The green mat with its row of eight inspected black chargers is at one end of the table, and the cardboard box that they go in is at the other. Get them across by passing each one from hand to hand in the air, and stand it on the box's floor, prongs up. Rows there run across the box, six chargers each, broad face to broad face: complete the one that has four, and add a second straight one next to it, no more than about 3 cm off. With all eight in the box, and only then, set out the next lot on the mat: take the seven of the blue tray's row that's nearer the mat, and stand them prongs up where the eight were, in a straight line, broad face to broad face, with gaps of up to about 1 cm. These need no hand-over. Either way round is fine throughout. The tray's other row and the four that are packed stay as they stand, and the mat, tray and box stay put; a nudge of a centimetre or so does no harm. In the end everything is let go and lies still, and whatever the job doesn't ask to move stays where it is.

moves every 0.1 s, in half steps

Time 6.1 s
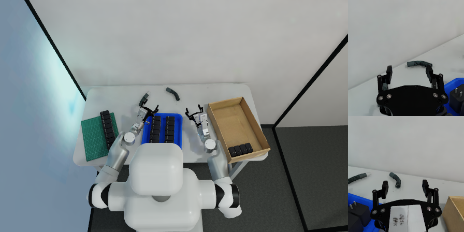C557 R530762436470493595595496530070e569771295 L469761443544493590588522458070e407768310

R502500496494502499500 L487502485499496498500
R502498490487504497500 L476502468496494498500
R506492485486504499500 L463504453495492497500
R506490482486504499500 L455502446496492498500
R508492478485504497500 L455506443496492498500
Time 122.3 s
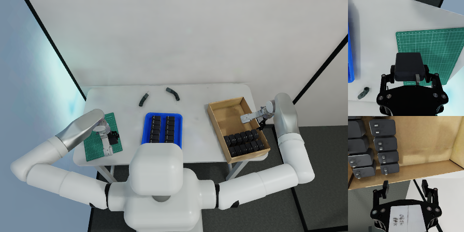C557 R620763408499598521478479595068e615692316 L412773387497599511403500474056e367690318

L484500503500494500490
L484500503500494500490
L484500503500492500490
L483500501500492500490
L483500501500494500490
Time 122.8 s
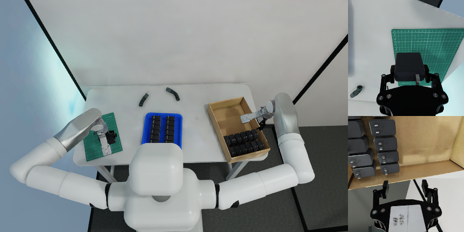C557 R620763408499598521478479595068e615692316 L408773387496599511405500468056e366691316

L488500502
L494500502
hold
hold
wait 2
L500516497
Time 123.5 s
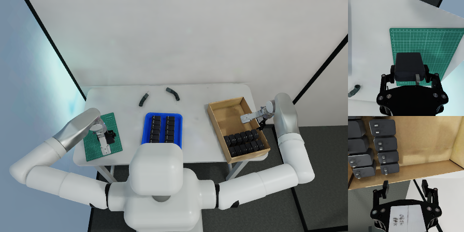C557 R620763408499598521478479595068e615692316 L407773388496599511406500467056e366691316

L500534497
L502552493
L504562492
L504564489
L501564489
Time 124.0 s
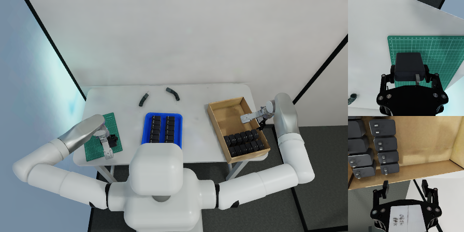C557 R620763408499598521478479595068e615692316 L407786387497599512406501467056e367693318

L501550492e500526513
L501536494e499526508
L502518499497498500514
L502506499497498500514
L503500503500500500512
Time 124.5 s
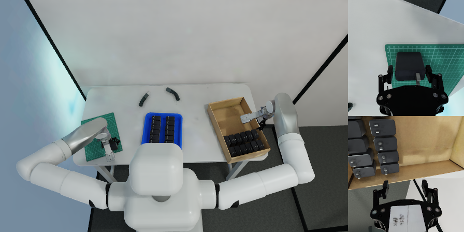C557 R620763408499598521478479595068e615692316 L407793386496599510406500467068e367696320

hold
L501478502
L501458502
L511434504
L522420505
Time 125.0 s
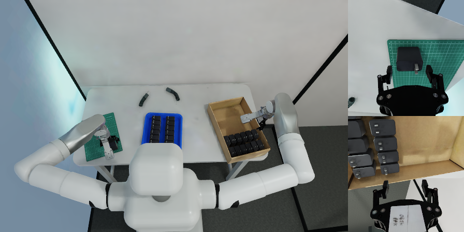C557 R620763408499598521478479595068e615692316 L408784385496600509406499466069e367695319

L545440507504504499500
L560466507503508500500
L568486500500510500500
L569492505501512502500
L571500501500512500500
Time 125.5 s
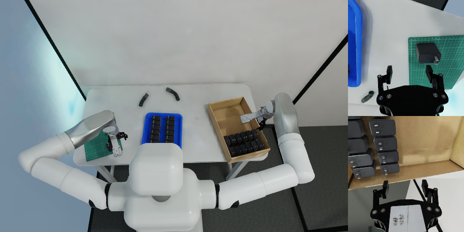C557 R620763408499598521478479595068e615692316 L421777387496599511404500471069e370690325

L572504499500512500500
L571504498500512500500e537464550
L571504498500512500500e542462551
L565504500501512502500
L567504499501512502500
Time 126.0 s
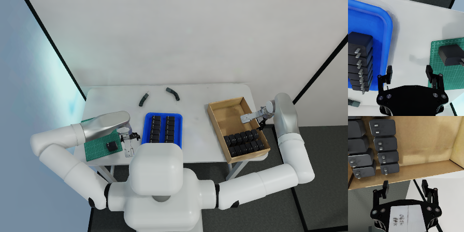C557 R620763408499598521478479595068e615692316 L440778387498599512402500481069e380683339

L570504499500512500500
L571504501500510500500
L569504502500510500500e558474545
L568504500500512500500e560470541
L537502503501506502500
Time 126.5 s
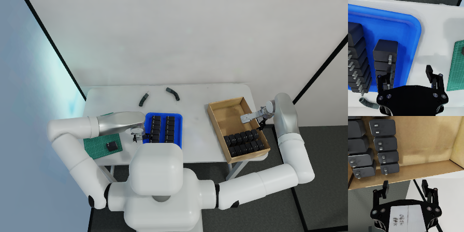C557 R620763408499598521478479595068e615692316 L457779387499599512400500490069e392679350

L533502501500506500500
L537502500500508500500
L533502499500506500500
L526502499500506500500e527484511
L524502501500508500500e526482509
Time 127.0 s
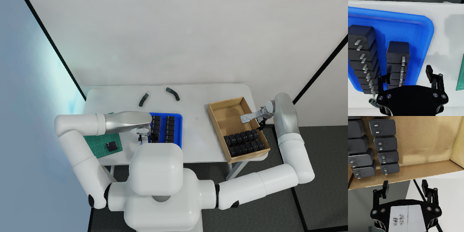C557 R620763408499598521478479595068e615692316 L464779388500599512400500495069e398677353

L511500501501506502500
L510502499500506500500
L513502500500508500500
L516502500500506500500
L516500500500506500500
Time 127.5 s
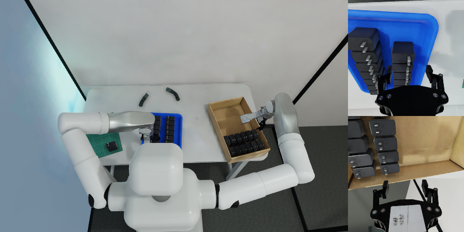C557 R620763408499598521478479595068e615692316 L468779388500599513400500501069e402676355

L517500499500508500500
L517502499500508500500
L513502500
L506500501
Le504492499
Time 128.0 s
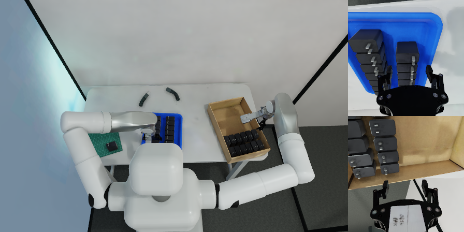C557 R620763408499598521478479595068e615692316 L470779388500599513400500505069e404676356

Le503492497
hold
hold
hold
L500520503503500500500
L501538507507500499500
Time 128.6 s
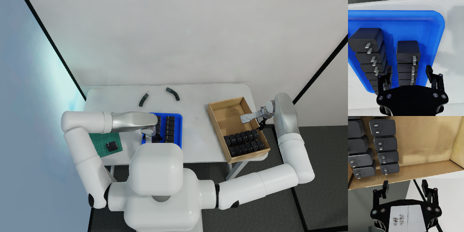C557 R620763408499598521478479595068e615692316 L470781389501599515400500505070e405677357

L498552501
L499556496
L499548498
L499540498e499536511
L500522500500498500473e495530507
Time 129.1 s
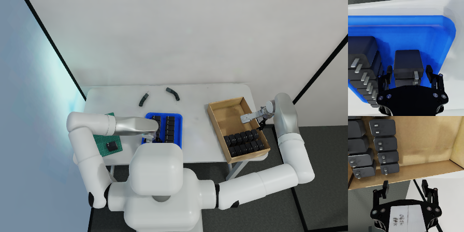C557 R620763408499598521478479595068e615692316 L470793389500599516400499505065e406683360

L503508497500498500473
L504498502502500499481
L503498500502500499487
L503478497500498500487
L503456497500498500487
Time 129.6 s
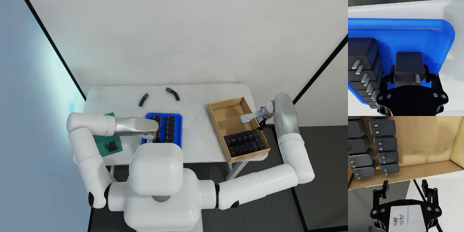C557 R620763408499598521478479595068e615692316 L470791388500599515400499504056e405683359

L500424500
L496404498
L475418505503498497490
L452440509503496497490
L435466507502492499490
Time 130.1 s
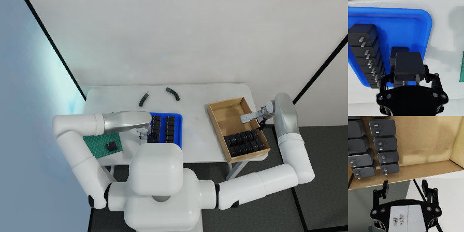C557 R620763408499598521478479595068e615692316 L463774389500599516400500502056e396675351

L434482508500490500490
L431494508500490500490e461492462
L431498508500490500490e459498461
L428500508501490502490
L428500508500490500490
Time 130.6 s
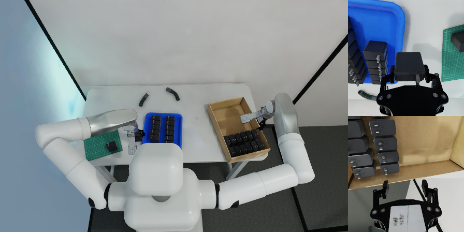C557 R620763408499598521478479595068e615692316 L446772391499599516400500494056e385676341

L430500506500490500490
L430500509500490500490
L430500509500490500490
L431500511500490500490e459534461
L431502511500490500490e462538461
